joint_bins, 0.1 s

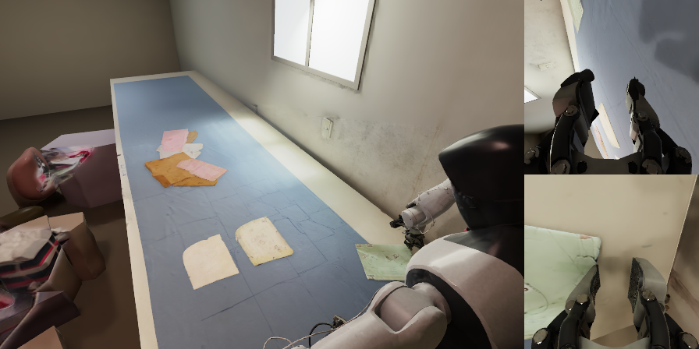R joints 33 -64 -85 -95 65 27 23, 364 -401 21, -2 -29 -96, -12 -95 29, 32. L joints 94 -4 -29 -119 150 29 -4, 190 196 65, 45 -77 -45, -22 39 -89, 33. Camera -166 680 1077, 76 -35 -55, -42 -91 0

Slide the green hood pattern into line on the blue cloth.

129 129 126 128 128 129 128 75 128 128 128 128 128 128 128 71
